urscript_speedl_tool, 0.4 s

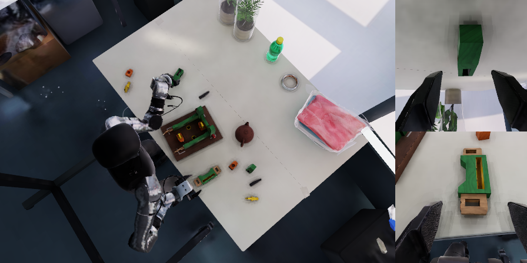R -21 1230 86, 74 49 46, 53 0 -85, 73. L -127 1211 592, 31 79 53, -87 0 50, 55. Camera 1257, -1 97 26, 100 1 0

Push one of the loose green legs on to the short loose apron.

speedl(in_tool([-0.001, 0.003, 0.040, 0.00, 0.00, 0.00]), a=5) # right
rq_move(25) # right
speedl(in_tool([0.005, 0.002, 0.043, 0.01, 0.00, 0.00]), a=5) # left
rq_move(81) # left
